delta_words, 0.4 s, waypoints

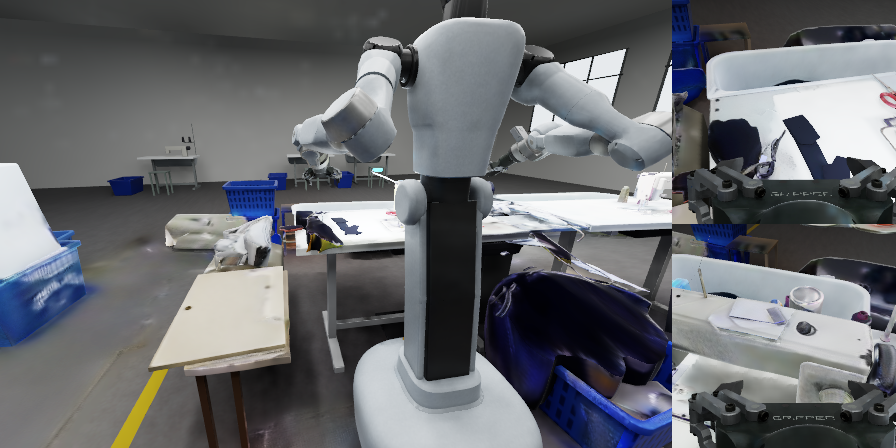R 621 179 1223, -35 59 73, 90 -2 44, 102. L -45 185 1103, 10 59 80, 99 -4 -9, 102. Camera 413, 0 30 95, 100 0 0

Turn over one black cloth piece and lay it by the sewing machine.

L right 20 down 37 away 9 tipnear 3 cw 18 tipleft 4 close 22
